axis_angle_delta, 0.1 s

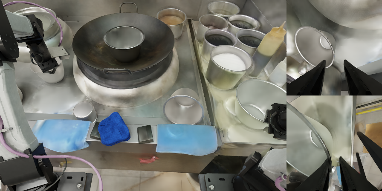R 185 -402 154, 32 -5 -95, -93 17 -32, 22. L 483 433 133, 26 20 -95, -72 -61 -33, 43. Camera -92 4 667, 62 1 -79, 1 -100 0

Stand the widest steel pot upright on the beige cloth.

right position: -0.5 1.1 3.8; rotation: -0.39 -0.35 0.85 1.2; gripper: 2.2
left position: 0.0 0.0 0.0; gripper: 4.4
